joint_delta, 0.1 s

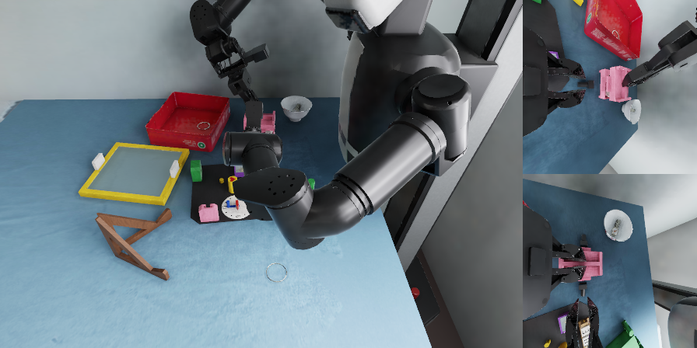R joints -129 -30 162 -85 -16 -67 48, 310 -261 102, -46 4 -89, 10 100 -1, 10. L joints 105 145 83 -115 59 29 -13, 319 -141 47, -7 -78 -62, -100 9 0, 24. Camera 315 703 724, -1 -73 -68, -100 1 0

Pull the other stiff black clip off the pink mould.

R445494489448487487538490
